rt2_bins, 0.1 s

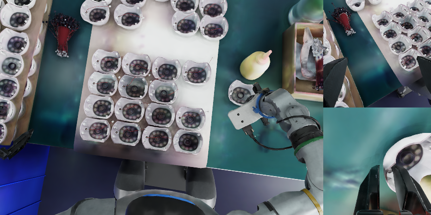R 299 -203 34, 12 9 -99, 77 62 15, 16. L 163 344 225, 72 -39 -58, -46 -89 3, 82. Camera 146 26 853, 14 2 -99, 13 -99 0

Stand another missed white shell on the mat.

0 128 127 130 128 129 128 198 128 128 128 128 128 128 0
